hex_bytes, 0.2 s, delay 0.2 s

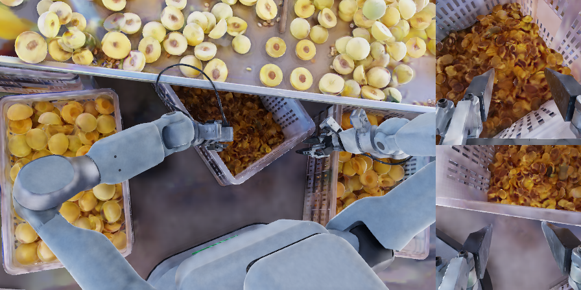R 453 1137 198, -54 84 2, 63 39 67, 52. L 216 1186 234, 60 79 13, 5 12 -99, 51. Camera 1455, 15 97 17, 99 -16 0

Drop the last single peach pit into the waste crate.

8008008008008008007C76C87FD62083479680B7C0
